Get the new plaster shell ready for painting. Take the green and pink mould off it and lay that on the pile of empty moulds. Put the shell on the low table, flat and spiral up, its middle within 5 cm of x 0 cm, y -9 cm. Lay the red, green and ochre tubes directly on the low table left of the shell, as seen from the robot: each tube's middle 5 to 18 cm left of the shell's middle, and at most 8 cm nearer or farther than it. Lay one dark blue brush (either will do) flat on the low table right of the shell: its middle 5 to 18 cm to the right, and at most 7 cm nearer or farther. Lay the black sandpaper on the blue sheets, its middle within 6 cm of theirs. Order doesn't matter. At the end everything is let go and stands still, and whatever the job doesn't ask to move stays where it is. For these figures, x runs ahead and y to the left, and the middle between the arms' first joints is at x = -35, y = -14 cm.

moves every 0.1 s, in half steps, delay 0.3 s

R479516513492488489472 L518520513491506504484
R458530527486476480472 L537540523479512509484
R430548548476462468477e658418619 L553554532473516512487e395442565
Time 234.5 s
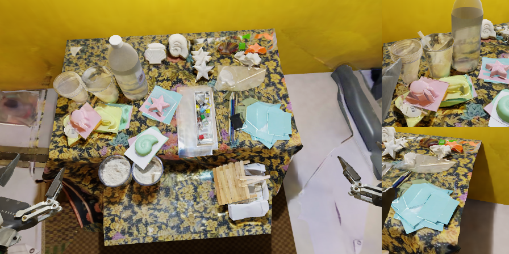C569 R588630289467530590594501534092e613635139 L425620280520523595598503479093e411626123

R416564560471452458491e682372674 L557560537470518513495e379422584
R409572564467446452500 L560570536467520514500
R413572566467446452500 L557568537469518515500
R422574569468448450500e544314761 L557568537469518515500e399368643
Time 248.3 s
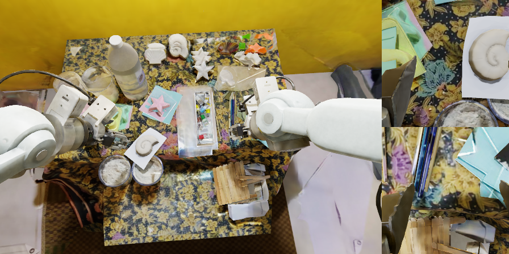C569 R536674311501596527600497508065e595543256 L457658308526589537581501441071e397537220

R484500491 L507556495
Re513526498 L499530502
Re513526498 L499510502
R497504496
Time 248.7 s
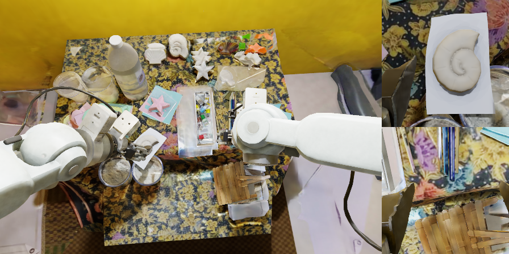C569 R531675307502597526600500492065e604560258 L463670305528589536579500439071e400540226

hold
hold
hold
hold
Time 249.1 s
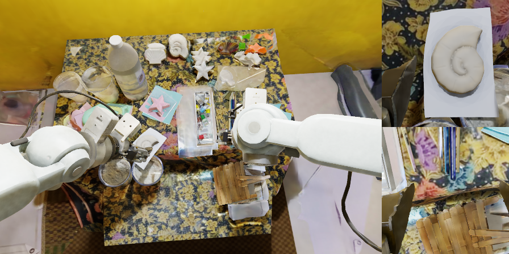C569 R531675307502597526600500492065e605563258 L463671305528589536579500439071e400542227

hold
hold
R499512497500498500460 L500512500
R498524495500498500460 L498524499
R499532490500500500460e512554500 L497536496
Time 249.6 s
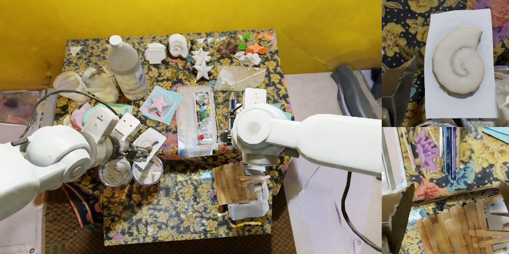C569 R531675307502597526600500492065e605564258 L463671305528589536579500439071e400542228

R499532490500500500470e517568498 L498540499
R494520490496500503482 L498536499
R496506495497500501491 L498528499
Re506520497 L497514501e495516502
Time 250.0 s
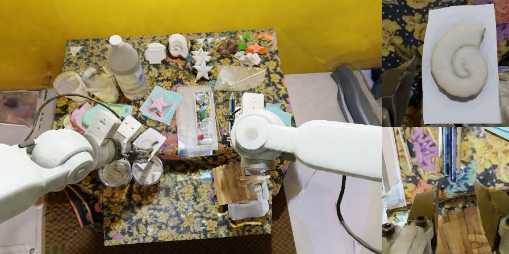C569 R531680306502596527600500493018e606569258 L464677305528589536579500439071e401545230

Re506520497 L498506499e492510498
hold
hold
hold
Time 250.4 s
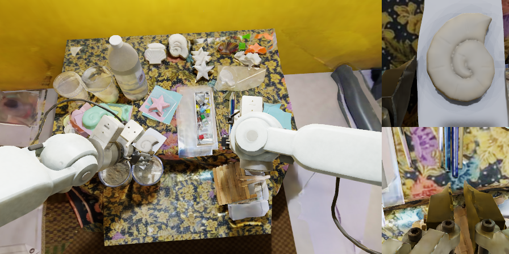C569 R530681305502597525600500493009e608574258 L463681305528589536579500439071e401548232

hold
R500504500 L500500500500500500470
R500506500 L500500500500500500470
R499510502 L500500500500500500477
R499510502e507534495 L500500500500500500489
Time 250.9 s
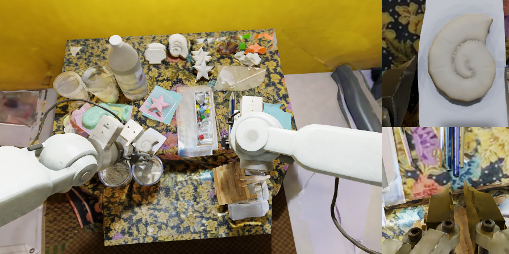C569 R530681305502597525600500493009e608576258 L463681305528589536579500439065e401548231

R498510503e508538493 L500490500500500500489
R498508503 L500480500500500500489
R500502509 L503464499
R500502509 L506456497
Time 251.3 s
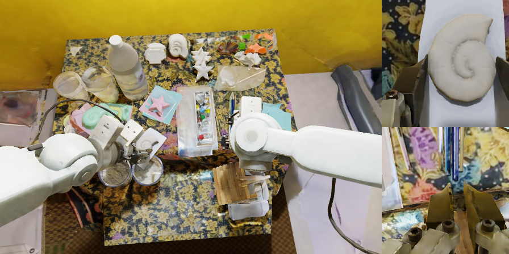C569 R531683306502597525600500493009e608578257 L463681305527589536579500439053e400547231

R498500508e502518497 L514458492
R497500505e504522497 L520464486
L513480489
L507490495
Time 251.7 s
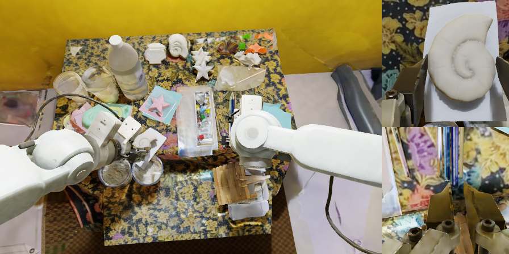C569 R531683308502597526600500493009e609581257 L464674305527589536579501438053e400544228

hold
hold
hold
R500502500500500500491 L519500474498494499490
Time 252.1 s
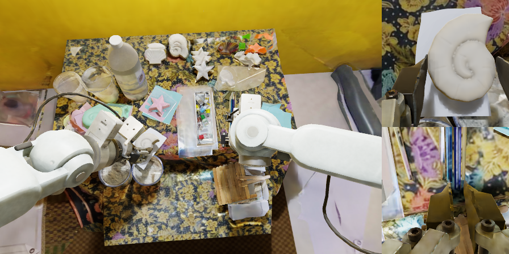C569 R530683308502597525600500493009e609583257 L465671303527589536579501438053e399542227

R500502500500500500491 L534502448500488500490
R500502500500500500495 L565506408498484499490
L579506384498480499490
R498496495 L587526370497482496490e498548524
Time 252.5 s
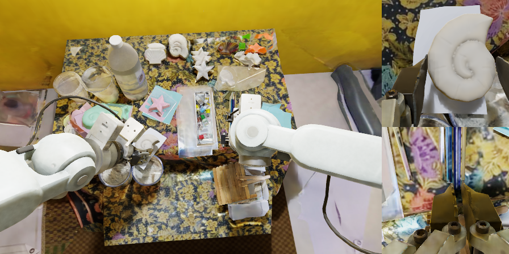C569 R530683308502597525600500493002e609583257 L467671300525589538582502443053e399543227

R499490490e507508495 L583544368497484498490e507574545
R498484487e510508494 L565582385495492497490
R495484488 L556606405
R497480489 L531620425
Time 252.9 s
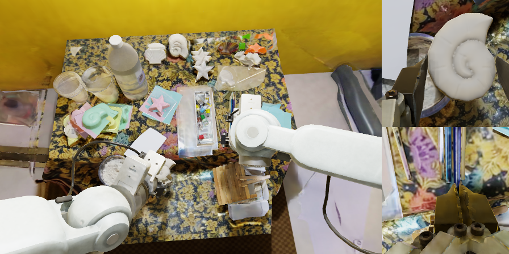C569 R531682307502597525600500492002e609584257 L481676278518589543590502457053e401550232

R499474490 L525620436e533622544
R497470494 L513604461e518610521
R496470495 L507590479
R496470495 L503560499
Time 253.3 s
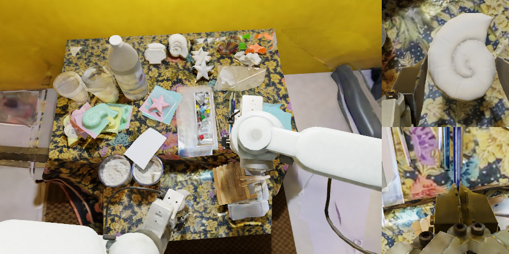C569 R531679305502597525600500492002e611583256 L489697263519589541590501456053e407568243

R498470495 L500544500
R497482496 L501522503
R498492499 L502508501
hold
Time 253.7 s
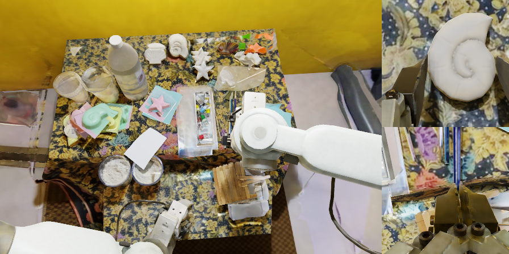C569 R530674304502597525600500492002e611581256 L490711260519589541590500457053e410582245

hold
hold
hold
hold
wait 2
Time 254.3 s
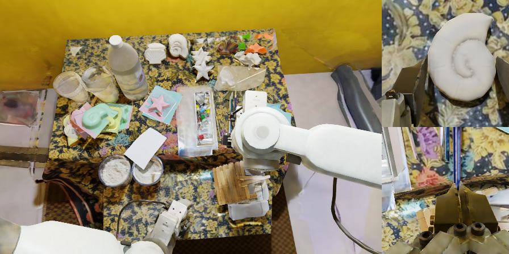C569 R530673304502597525600500493002e612581255 L490712260519589541590500457053e411583246

hold
R502496485 L500500500500500500522
R502494471 L500498500500500500522
R501494462 L500468500500500500518
R500494459 L500440500500500500507
R494498437500492500498 L475410500
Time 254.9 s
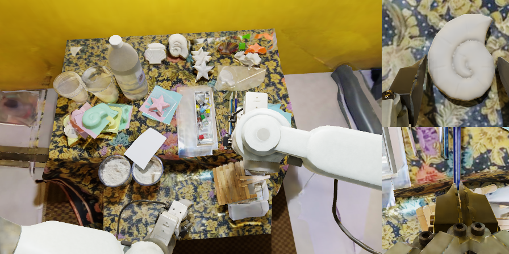C569 R531672301502597525600500492002e613580255 L490712260519589541590500456067e410581245

R488502415500488500498 L450398495e415424427
R483506392500486500498 L425394495e392420386
R482508382500484500498 L418394495
R475514378497482501498 L403402501504494497500
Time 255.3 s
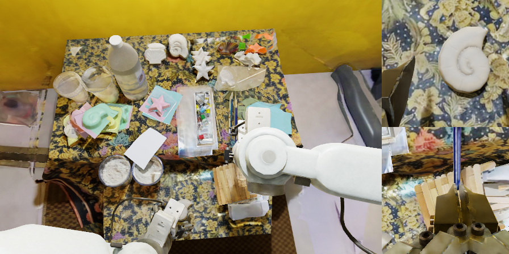C569 R530671290501597526600500496002e615581253 L485697260519589541590501456074e401571236

R468518381497484501498 L395414503509490496500
R455526388498490499498 L387430505512486495500e409558233
R446532392498494499498e420514544 L382440509516482493500e450676169
R443546401e404516549 L379446515519478490500
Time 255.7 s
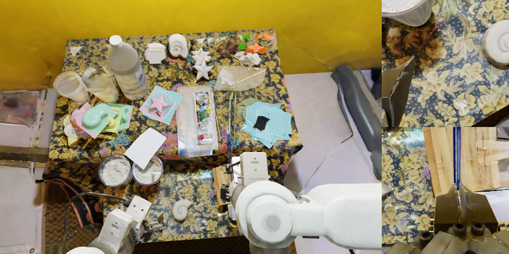C569 R525673268498596526600501505002e612583255 L465677261519588544591501459074e382566200

R445556414 L373444518519476490500e556626258
R459582434 L361444518520474493500
R475602451e429546515 L363448515518478496500
R494614474e451544505 L398464509511484497500e529474436
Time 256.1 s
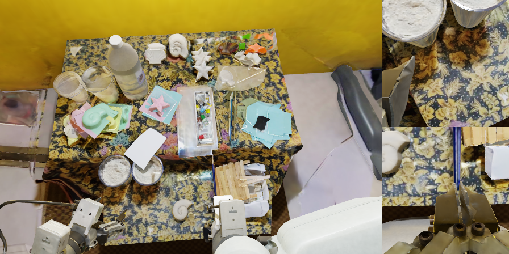C569 R514681249497596526600501507002e598588261 L442666263518581556595500470074e378586150

R501616489 L424474508508488498500e509458471
R507596495 L467488502504494497500
R507574495 L487498499
R503550499 Le493470508
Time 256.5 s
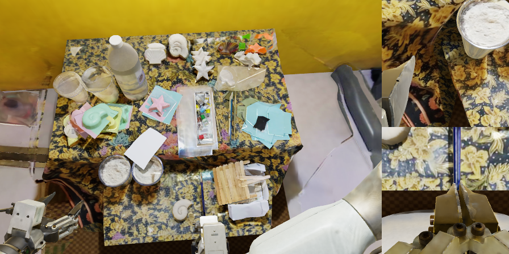C569 R510702243497597526600501508002e587597264 L421658266513575565598501480074e385588131

R503540499 Le490462510
R500522500
R502510501
hold
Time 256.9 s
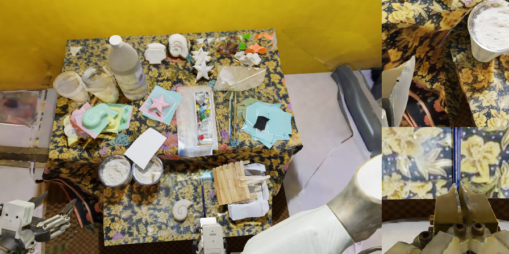C569 R510713242498597525600501507002e585603262 L419658266512574566598500481074e385583130

hold
hold
hold
hold
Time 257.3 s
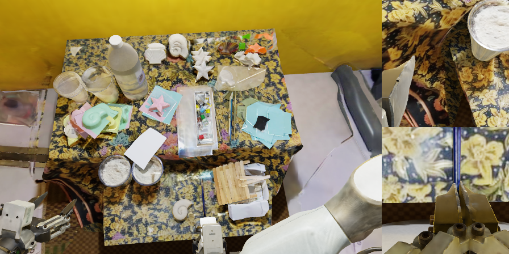C569 R510714242498597525600500507002e585604262 L419658265512574566598500482074e384581131

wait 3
R500500500500500500517
R500498500500500500517
R499470502500500500515
R500442504500500500506
R495418534501484503500
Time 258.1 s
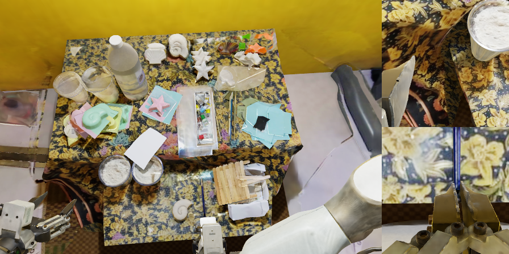C569 R510714242498597525600500507012e585603262 L419658265512574566598500482074e384581131

R494410556501468503500
R495406591503456502500
R494408604503444502500
R498410618505442503500
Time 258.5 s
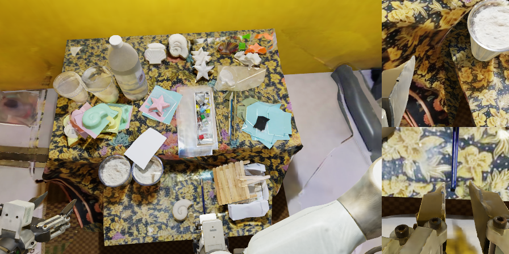C569 R510701247495597524598500519018e590592263 L419658265512574566598500482074e384581131

R499410621505444503500
R498416625505442503500e554430469
R498422630505442503500e540446474
R503450617503440502500
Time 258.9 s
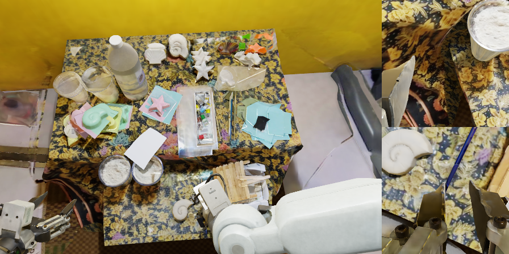C569 R509684267483597520580502559018e601573261 L419658265512574566598500482074e384581131

R501470604503436502500
R511492595503430499500e443420507
R514500602504424497500e435446514
R516506606504422497500e422468520
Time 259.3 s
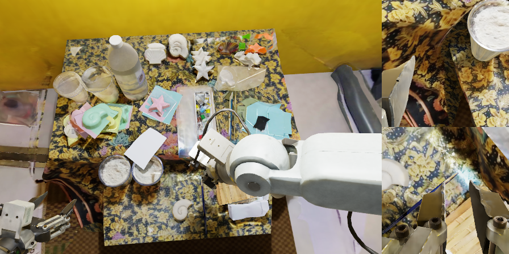C569 R506673287472595512547503588018e604559258 L419658265512574566598500482074e384581131

R516510606504422497500e416492526
R516508589504444497500e434508523
R510504568504468497500
R501502531503486499500
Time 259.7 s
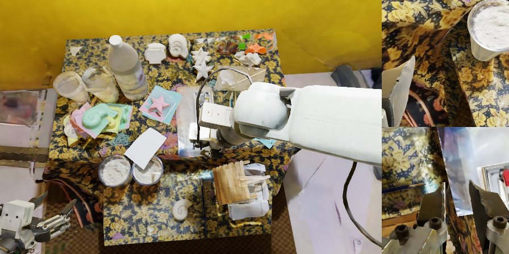C569 R507674303468595497495502600018e593552261 L419658265512574566598500482074e384581131

R499500513
hold
hold
hold
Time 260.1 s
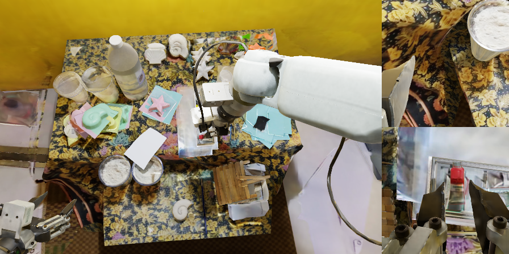C569 R508675311470595494481500598018e585553263 L419658265512574566598500482074e384581131

R500510500499498502500
R501518503
R503526502
R500528500
R498524499
R498520499e507528504
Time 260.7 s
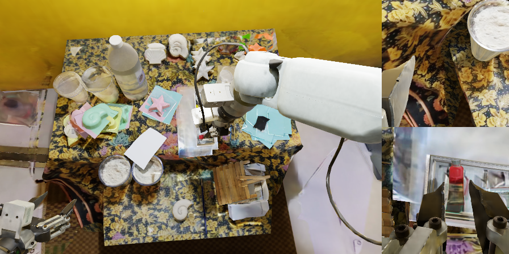C569 R508678312469595494481500598018e585555264 L419658265512574566598500482074e384581131

R499510502e508522502
R496502500
hold
hold
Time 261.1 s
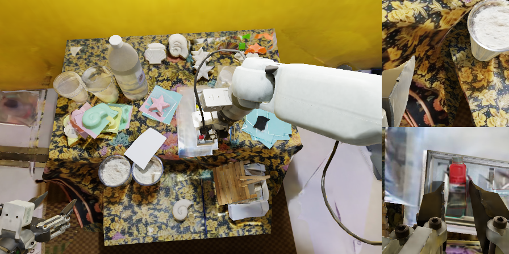C569 R508682312470595494480500598018e585558265 L419658265512574566598500482074e384581131

R498500499500500500490
R498500499500500500490
R498500499500498500492
R498500499500498500495
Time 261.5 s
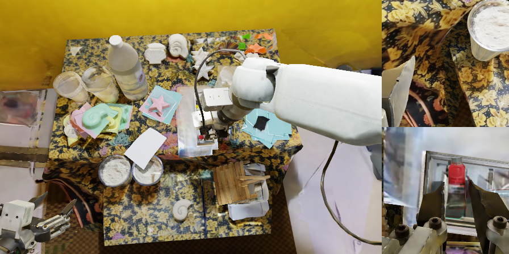C569 R508682312470595494480500598016e586559265 L419658265512574566598500482074e384581131

R498500499500500500495
R498500499500500500495
hold
hold
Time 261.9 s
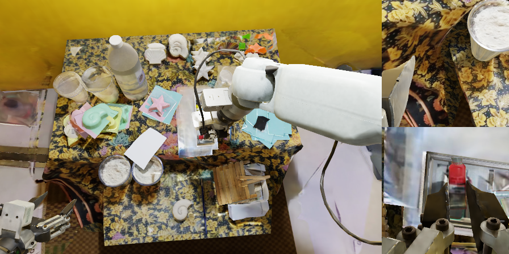C569 R508682312470595494480500598013e586558265 L419658265512574566598500482074e384581131

R498484499
R499468497
R498452495
R499448490e525480489
R498466492e520492493
R497486496
hold
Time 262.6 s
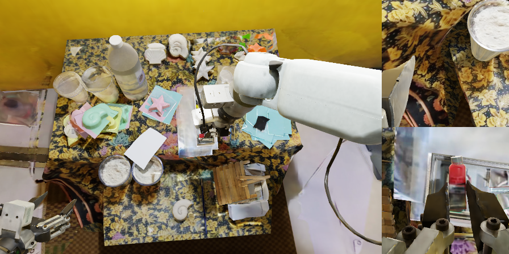C569 R509674311470595494480500598013e587556264 L419658265512574566598500482074e384581131

hold
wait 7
R483500481500516500490
R467500461500530500490
R441502425497546501490
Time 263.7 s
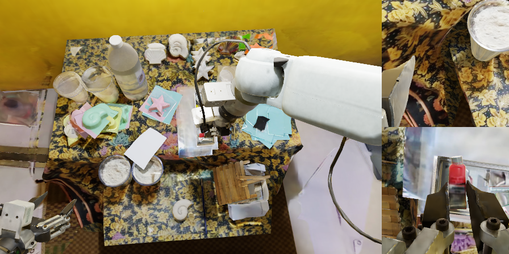C569 R508673310470595493480500598013e590555263 L419658265512574566598500482074e384581131

R428504407497558501490
R420508389497560501490e478496506
R421508387498562499490e451490514
R426522394499566497490
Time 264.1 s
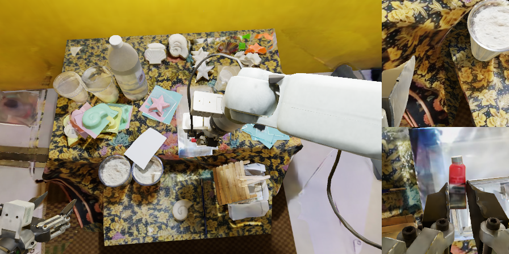C569 R499673301469595505516500599013e591556263 L419658265512574566598500482074e384581131

R425538384497568496490
R426566378497562496490e391564530
R427584381497552496490e389598527
R432592393495542497490
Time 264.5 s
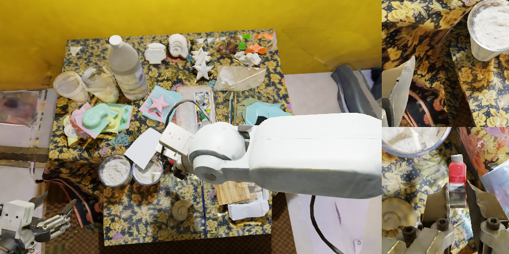C569 R484675285472594518556501583013e582561265 L419658265512574566598500482074e384581131

R434588410496542500490
R438588422497540501490e434680479
R445590426498536499490e478766437
R466592442493524501490
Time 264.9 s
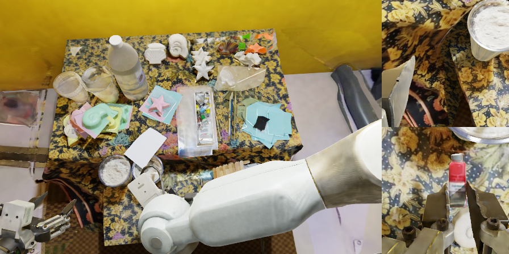C569 R470692264482595526582500558013e564584266 L419658265512574566598500482074e384581131

R482588458490510501490
R497560496
R503546495
R501522498
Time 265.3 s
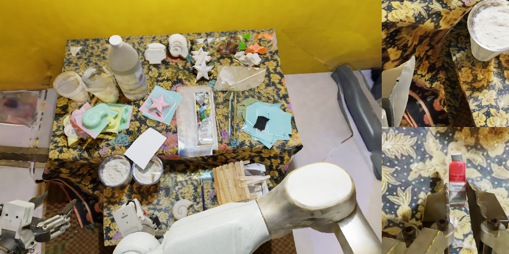C569 R462708255486595528589500545013e558616258 L419658265512574566598500482074e384581131

R504510497
R501502498
hold
hold
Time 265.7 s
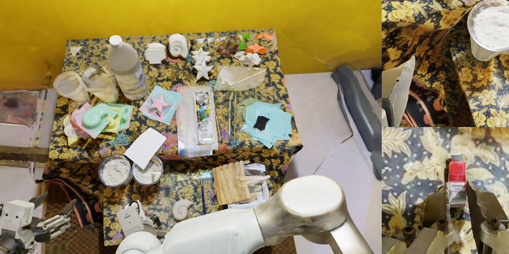C569 R462713254486595527590501544013e558623255 L419658265512574566598500482074e384581131

hold
R501502498500500500514
R501500498500500500506
R503472502
R504444505
R513416526
R526408540501502503500
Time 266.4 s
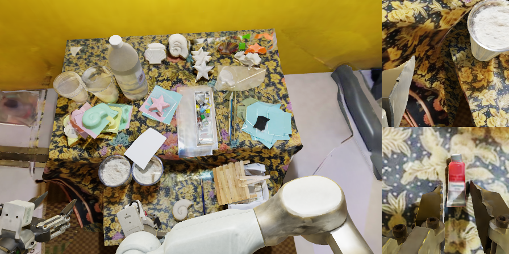C569 R463712254487595527590500544020e559621256 L419658265512574566598500482074e384581131

R543402566502506501500
R553404573e560416536
R556402584502506501500e563404535
R558400588503506502500
